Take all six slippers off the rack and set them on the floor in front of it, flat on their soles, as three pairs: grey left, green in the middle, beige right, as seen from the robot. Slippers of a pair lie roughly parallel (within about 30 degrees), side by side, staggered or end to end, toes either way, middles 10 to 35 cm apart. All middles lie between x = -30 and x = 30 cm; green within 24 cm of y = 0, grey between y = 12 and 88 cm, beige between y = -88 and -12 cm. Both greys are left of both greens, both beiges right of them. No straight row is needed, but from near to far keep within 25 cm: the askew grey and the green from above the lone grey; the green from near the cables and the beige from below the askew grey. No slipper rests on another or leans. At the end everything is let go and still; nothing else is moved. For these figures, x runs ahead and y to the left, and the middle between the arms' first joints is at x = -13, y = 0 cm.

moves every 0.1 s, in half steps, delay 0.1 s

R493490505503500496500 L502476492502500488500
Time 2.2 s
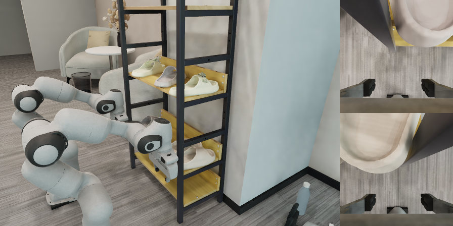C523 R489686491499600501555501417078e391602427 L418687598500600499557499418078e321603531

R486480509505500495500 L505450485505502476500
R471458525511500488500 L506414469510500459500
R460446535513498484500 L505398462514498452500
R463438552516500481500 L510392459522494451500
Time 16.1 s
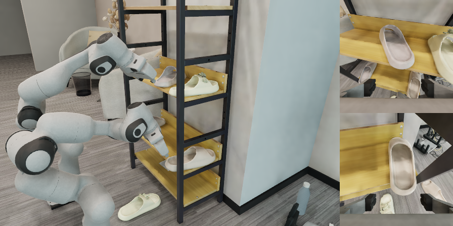C523 R492662515546588511532495405078e385606425 L474576539552571547573492432076e346604514

R533468568493504486500 L533430592515480505500
R528474554494500489500 L531442590515480505500
R520482533497498493500 L522464564511486504500
R512486523 L515476538507490504500
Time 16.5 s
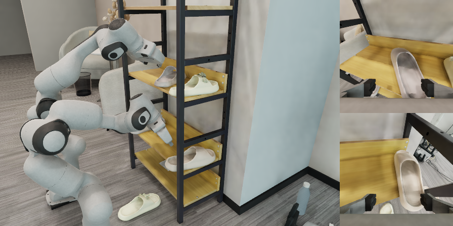C523 R498657526553584506530488405078e390601436 L479564556543568560580501441076e359601521

R504492511 L506492513504494503500
R501494506 L502496509
R500496502 L503500507
R500496502 L503500507
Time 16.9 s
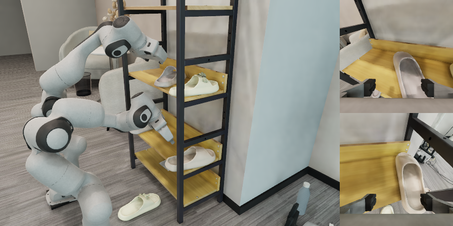C523 R499657527553584506530488405078e391600437 L480563557541567562582503442076e363601523

L501500506
L501500506
L501500504
hold
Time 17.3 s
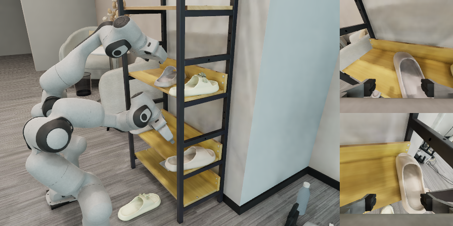C523 R499656528554584507530488405078e392600438 L480563558541567562582503443076e364601524

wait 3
R517516507 L512514513497492504500
R536532515 L524530523496482507500
R558550524498498500500 L536546536494474511500
R566554527 L537546538494472511500
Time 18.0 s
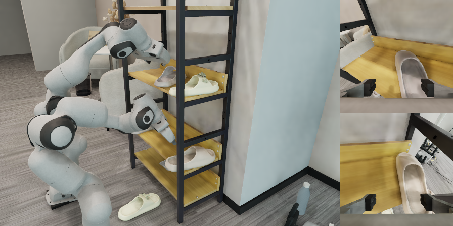C523 R505662530553584506531488406078e397598442 L484569563531570564588505452076e370601526

R566552525 L535548540494478509500
R565554521 L533548541495484507500
R555544513 L522542531497492504500
R543534509 L517532528
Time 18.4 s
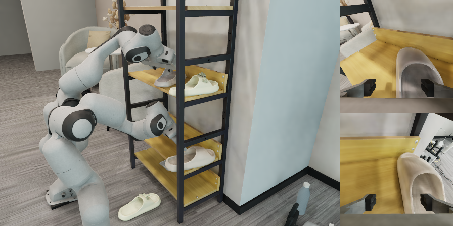C523 R518673533553584506531488406078e410595451 L490578572519574565593509464076e380604528

R524518505 L509522516
R516514503 L504516513
R507508504500498500460 L501508504500500500460
R504502503500498500460 L500504500500500500460
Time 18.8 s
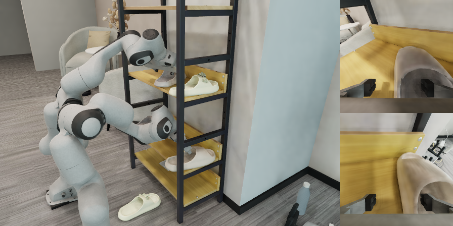C523 R521676534553584506531487406063e415595453 L491581574519574565593508464063e380604528

R502500502500500500460 L500502500500500502460
R500500502500500500460 L500502500500500502460
R500500502500500500481 L500502500500500500481
R500500500500500500493 L500500498500500500494
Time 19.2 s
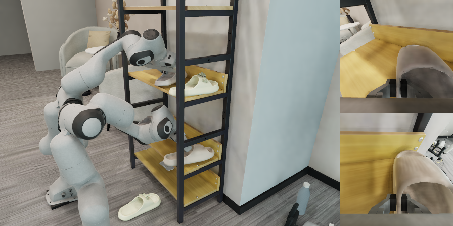C523 R521676534553584506531487406007e416595453 L492581574519574565593509464006e380604528

R500500500500500500493 L498500498500500500494
R500500500500500500493 L500500500500500500494
R493490503 L495490497
R485480505 L487480495
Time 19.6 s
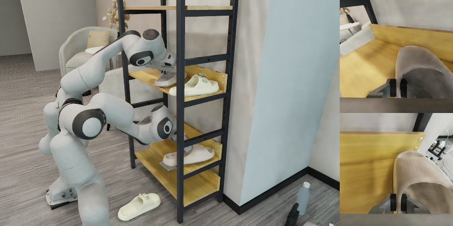C523 R521676534553584506531487406007e414595453 L491581574519574565593508463006e380604528

R470466508 L474466489
R458460508 L466462485
R471476504 L478476487
R490494500 L493492496
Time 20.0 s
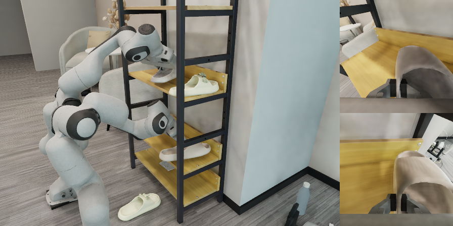C523 R514669536554584506531487406007e411595451 L486574571519574565593508463006e379603528

R505506497 L503504505
R504502501 L502502502
hold
hold
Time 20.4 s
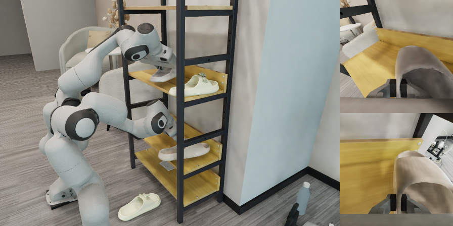C523 R515669536553584506531487406007e410595451 L486575572519574565593508463006e379603528

hold
hold
hold
hold
hold
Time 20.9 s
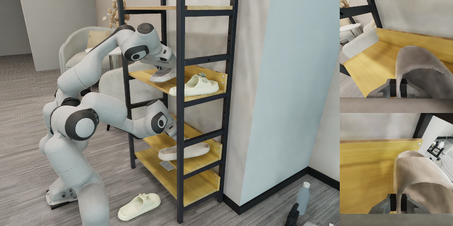C523 R515669536553584506531487406007e408596449 L486575572519574565593509463006e377603528

hold
R479494494504494503493 L487498502
R458490488505490505493 L473496503500504498495
R429482476507484507493 L457494502501510496495
R453488480505490505493 L463498503501510496495
R449488480506488509493 L448498506503512496495
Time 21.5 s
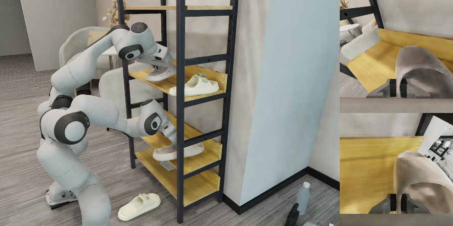C523 R504666533550586514539492408007e401597442 L480574573524574564591506459006e367601526

R436488471506480511493 L423500509506516491495
R443488477506484509493 L430500504504514491495
R437484467506486509493 L417506506505518487495
R436490463506480513493 L408514510507526485495
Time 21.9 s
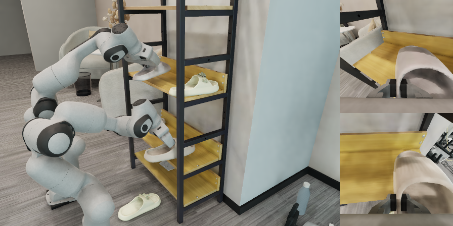C523 R494664528543588521549497413007e392602428 L467574574534570563586504449006e346604517

R415482446509472518493 L368512519509532477495
R414480428507472518493 L363522514509532475495
R423490428504474519493 L382532509509530475495
R440498423504474519493 L386540520507528475495
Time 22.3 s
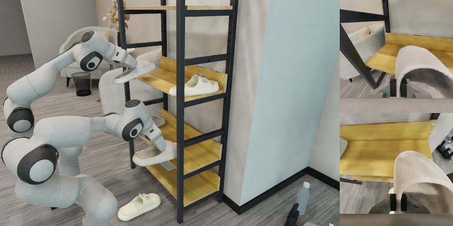C523 R477661515526591532565508424007e385614408 L440577577558558557573494432006e319615510

R445500416504474519493 L382540521505528474495
R458508406502476521493 L387552523502528478495
R468512404500478520493 L393562526500526482495
R489524404496480520493 L406574534498524489495
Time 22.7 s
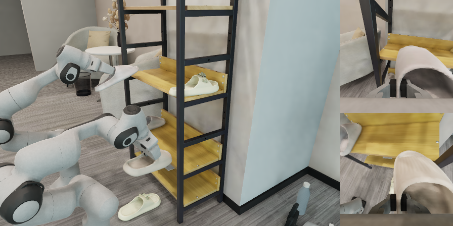C523 R467662496506593536575519437007e380628394 L417588583576548544557485419006e296632511

R501532402495482517493 L413580538497522495495
R521540406495488513493 L424588544493520503495
R530542410496492511493 L431592548495518505495
R541546416496496507493 L439596551494518509495
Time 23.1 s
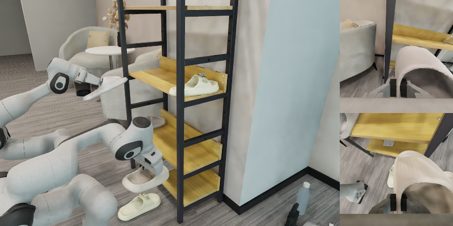C523 R469670477493594533579525444007e376635391 L402607592581550530544482412006e282648517

R548546422 L445600552494518511495
R557548428502502500493 L452598556493516513495
R561550429502504498493 L455598560493514513495e505508485
R566552434504506493493 L463602564495512513495e513490478
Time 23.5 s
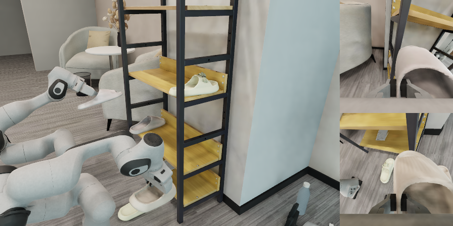C523 R480679461492594534578527443007e374632395 L393628603579559517534480408006e279655519

R567552438504508491493 L464604566496510511495
R569554440504510489493 L473602566496510509495
R569556440502512488493 L477602565495510507495
R571554441503512486493 L478600569497508505495e510450520
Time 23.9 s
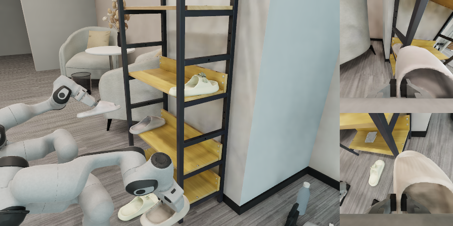C523 R493690449503593536575522438007e378627397 L387651616575566508529479406006e281650519

R571556441503512486493e548470495 L480602567499506506495e514442523
R571558443503512486493 L480606567503502507495
R570560447503512486493 L483606566505500507495
R570560447501512486493 L485606564505498503495
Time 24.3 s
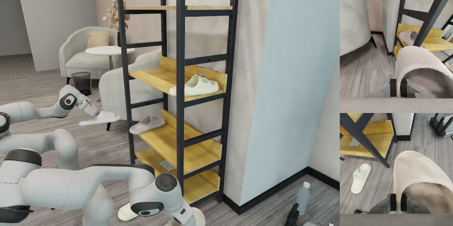C523 R507701437516591538571516432007e388621397 L384674629571570506527481406006e283639526

R570564445501512486493 L485608566507498504495
R569566450500510488493 L483608564511496504495
R569570452500510488493 L484610562511494506495
R564574454498510487493 L484612558513490507495
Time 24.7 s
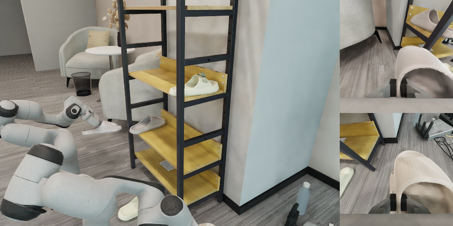C523 R519712428526589537567511427007e402616394 L381694640569572511529487405006e285630539

R560578457498508487493 L484614558515490507495
R554586464498504489493 L484614558517490505495
R551590467496502491493 L484616558517490505495
R540590475495502495493 L485618554517488505495
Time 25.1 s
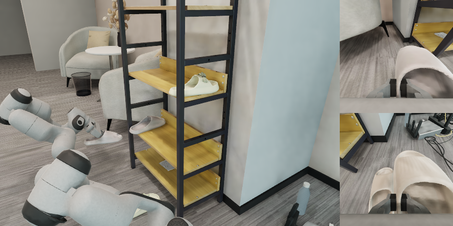C523 R531730419535587535564505424007e423619389 L377721652563574524536500407006e291624565

R530584483 L486618550517488507495
R518574489 L488608542515490507495
R514564491498500498493 L489598536511490506495
R507548493 L489576524507492504495
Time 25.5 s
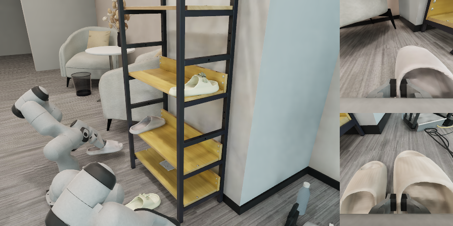C523 R535746417536587534564504423007e438626385 L376743659557574536542511410006e296630589

R505536497 L491562516506496501495
R503524496 L492538511
R503518496 L492528509
R503510496498498498534 L497512505500498500536
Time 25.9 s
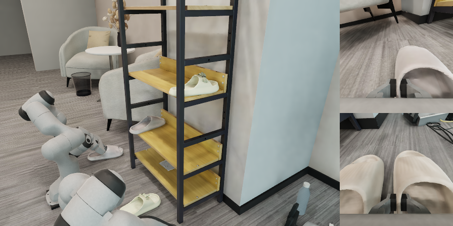C523 R535752417536587534564503423007e443629384 L375753661557573538543513411006e297638599

R503504496498498498534 L499504504500498500536
R503500496498500500530 L497504504500498500531
R501500496498500500509 L495502503500498500509
L495502503
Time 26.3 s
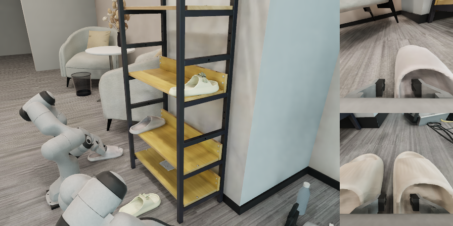C523 R536752417537586534565503424041e444630384 L375753661556573539544514411042e297639600

L495502503
L497502504
hold
hold
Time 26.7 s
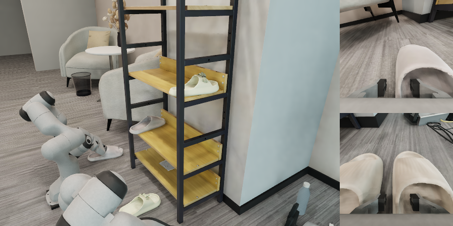C523 R536752416537587534565502424041e443629384 L375753662556573539544513411039e296639599

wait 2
R488476489 L485486491
R474452478 L473472482
R451410478 L452442464498502502500
R444386487502500502500 L442424454496504501500
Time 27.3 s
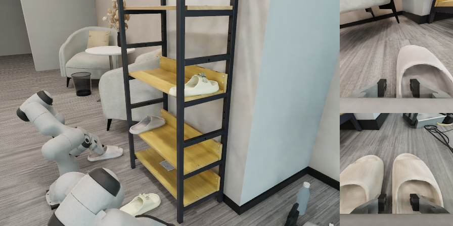C523 R532744413538587533564501423041e432625386 L370748659556573539544514411039e294635589

R446374514501500504537 L446412453491508502500
R453374529499500504537 L454412454489510504500
R460378549500500502524 L468408455484514507539
R461378553500502502500 L474406454480518508539
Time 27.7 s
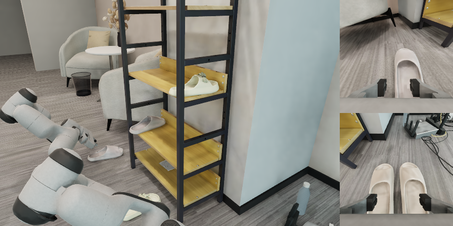C523 R523718418536587532564502423079e407617393 L360731650556577530537508407052e289625560

R460380555 L481402449478518510526
R462382558500502502500 L488400449480518508500
R463386562 L501404441480516508500e508522387
R465386564497504504500 L510406441480514508500
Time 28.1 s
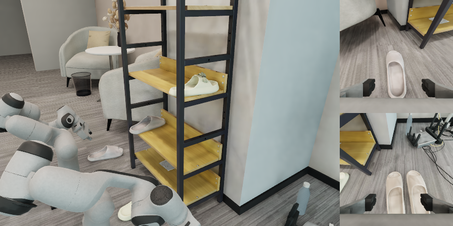C523 R516694430536588532563502422079e386618401 L357711639554584510524497403076e291624533

R462388566498504502500 L520410439482510509500
R462390566496504501500 L525412438484508509500
R462392568494504499500 L534418433486504507500
R462390568494506501500 L538420434487502506500
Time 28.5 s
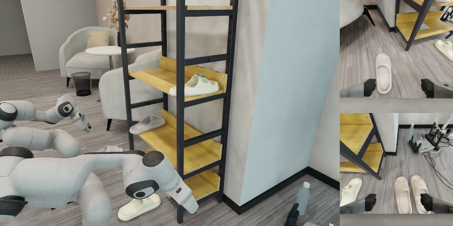C523 R509672443537589528560500420079e374624403 L362692627550587497518487403076e292630518

R462390570494508499500 L542426433489498506500
R462392570492506498500 L550428434489496506500
R461396572492506498500 L558432436491494506500
R461396572492508498500 L561434439493492505500
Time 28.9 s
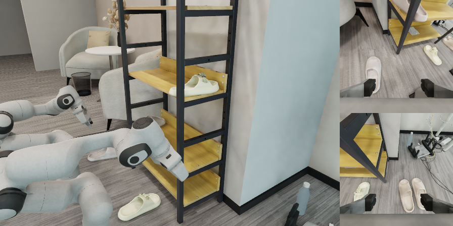C523 R502650458540589521556495417079e371625405 L372677613547588492520480404076e292636511

R461394572493508496500 L571438443495488505500
R461396572490508498500 L574442445495484503500
R463396572492506498500 L583450451497482504500
R463394572493506496500 L586452456502480502500
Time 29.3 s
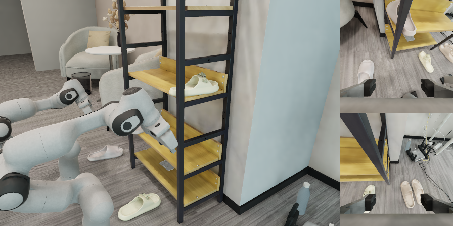C523 R494628473544589514550488414079e373621409 L386665602546589494530478407076e292638511

R465394573495508497500 L596460460506478501500
R465396573495508497500 L599466463506476499500
R471396574495508497500 L604476470511474496500
R473396574495510497500 L605480472515474495500
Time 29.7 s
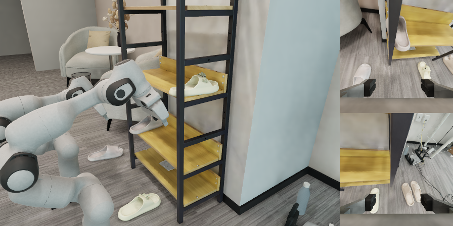C523 R488606488548587508545483412079e378613417 L406657595546588507545483412076e294633512

R478396579495510495500 L607488476520474492500
R486396583495508495500 L610494481520476492500
R500400584496508497500 L610500489524478491500
R511400586498510498500 L612502492526480493500
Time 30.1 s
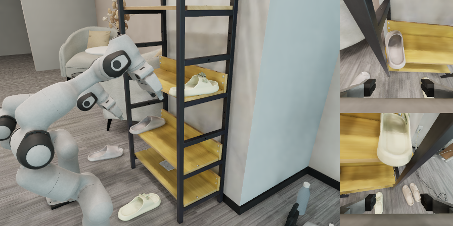C523 R485585504552585503538480410079e388604431 L428654590549582528559493419076e304623512

R531406590502508498500 L611504498528480493500
R543414592505506497500 L610506501527482495500
R553430582506506499500 L595506505523486496500
R554440576506504499500 L581506504518490500500
